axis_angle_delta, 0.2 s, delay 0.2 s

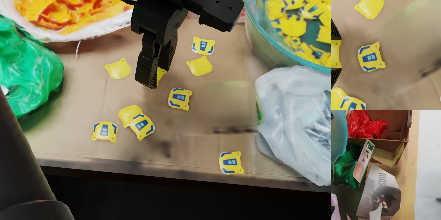R 486 -338 286, 94 26 -24, 27 -96 1, 108. L 497 153 35, 1 0 -100, -86 51 0, 39. Camera -10 199 702, 54 -7 -84, -4 -100 6

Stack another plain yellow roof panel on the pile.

left position: -3.2 -4.6 -0.5; rotation: -0.02 0.03 1.00 15.8; gripper: 2.9
